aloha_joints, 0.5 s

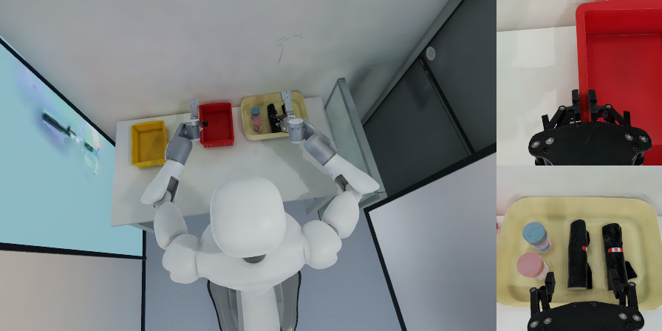R joints 70 44 -67 -88 103 41 -46, 636 -206 187, 74 8 -67, 10 -99 0, 69. L joints -71 22 67 -52 -90 45 34, 703 206 82, 63 0 -78, 0 -100 0, 11. Camera -38 6 1242, 37 -3 -93, -10 -99 -1
[-1.231, 0.384, 1.172, -0.906, -1.579, 0.787, 0.594, 0.15, 1.223, 0.773, -1.161, -1.529, 1.794, 0.708, -0.803, 0.98]

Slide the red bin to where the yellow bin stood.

[-1.254, 0.534, 1.203, -0.907, -1.509, 0.799, 0.401, 0.00, 1.223, 0.773, -1.161, -1.529, 1.794, 0.708, -0.803, 1.00]
